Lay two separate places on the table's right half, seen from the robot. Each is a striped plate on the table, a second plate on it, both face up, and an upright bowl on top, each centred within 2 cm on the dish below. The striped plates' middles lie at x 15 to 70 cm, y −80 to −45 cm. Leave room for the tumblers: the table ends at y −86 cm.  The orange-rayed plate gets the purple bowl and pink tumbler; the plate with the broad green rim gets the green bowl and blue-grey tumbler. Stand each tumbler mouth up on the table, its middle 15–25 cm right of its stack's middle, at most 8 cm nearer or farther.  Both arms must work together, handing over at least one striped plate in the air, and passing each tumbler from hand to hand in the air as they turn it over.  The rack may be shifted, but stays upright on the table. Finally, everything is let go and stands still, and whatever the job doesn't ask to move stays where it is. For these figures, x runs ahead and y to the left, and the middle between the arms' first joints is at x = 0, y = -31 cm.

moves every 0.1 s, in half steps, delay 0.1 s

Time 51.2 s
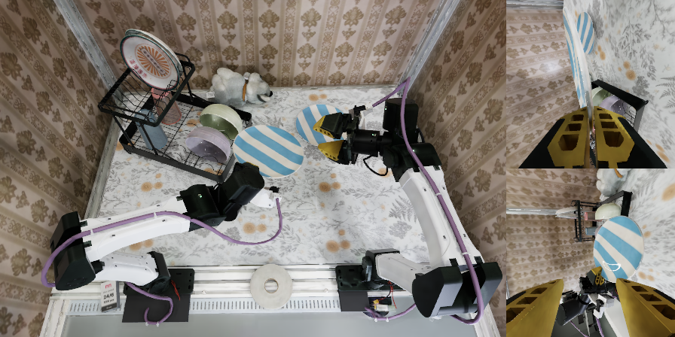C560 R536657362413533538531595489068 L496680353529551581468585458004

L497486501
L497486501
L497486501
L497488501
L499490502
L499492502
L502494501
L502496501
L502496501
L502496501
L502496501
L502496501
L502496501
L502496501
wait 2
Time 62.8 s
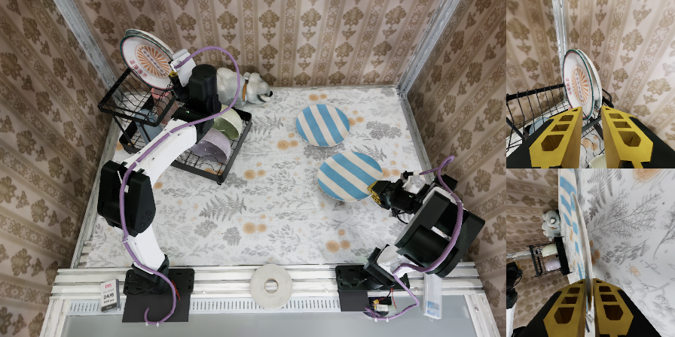C560 R585717355439552560538585465005 L444652420445508583582487556023

R490486502506500511496 L504558502476506509500
R491488500504500511496 L505556503476506509500
R491488500505500509496 L505556503476506509500
R493490501505500509496 L505556503476506509500
R493490501505500509496 L505554503479506508500
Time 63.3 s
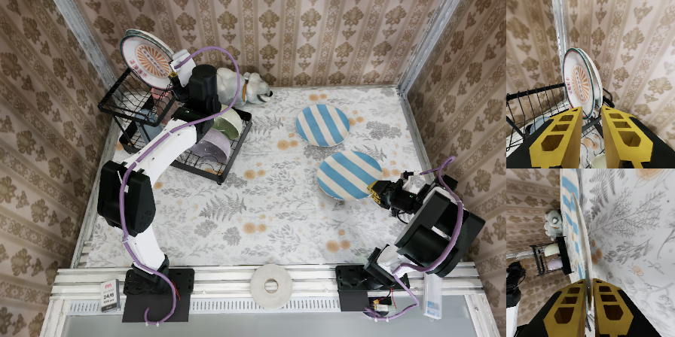C560 R585717355438551560537586465005 L444652419445509583582488556023

R493490501503500508496 L505554503479506508500
R493490501503500508496 L504550502479506508500
R493490501503500508496 L504550502481504509500
R493490501503500508496 L504550502481504507500
R493490501503500508496 L504548502481504507500
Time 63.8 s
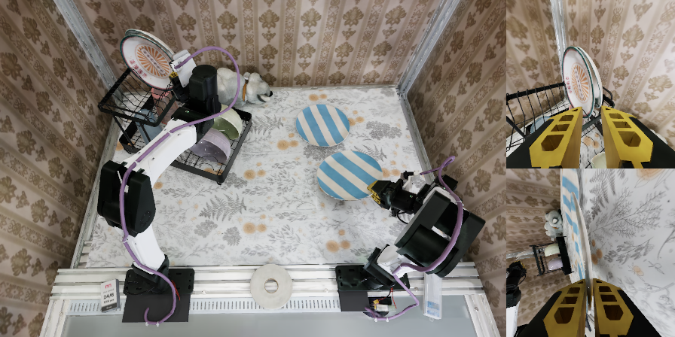C560 R585717355438550560537586465005 L444653420445510583583489555023

R493490501503500508496 L504548502481504507500
R494492499501500507496 L504548502481504507500
R496496498 L504548502481504507500
L504548502481504507500
L502544501483504508500
